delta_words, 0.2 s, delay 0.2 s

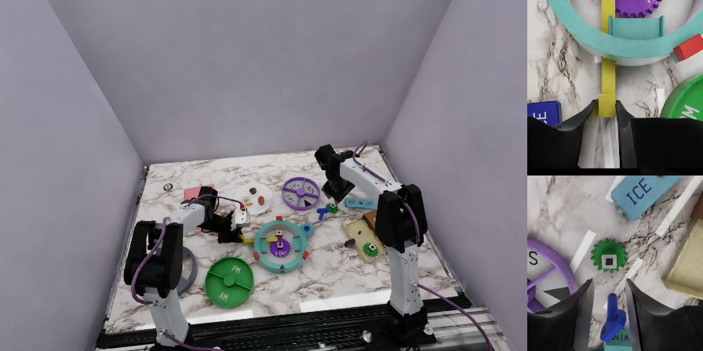R 258 801 568, 37 89 27, 63 -3 -77, 33. L -98 835 425, 78 63 2, 3 0 -100, 15. Camera 882, -2 76 65, 100 2 0

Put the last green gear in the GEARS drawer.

R right 2 up 2 away 4 tipaway 1 cw 1 close 1 L right 18 ccw 1 tipleft 1 close 14
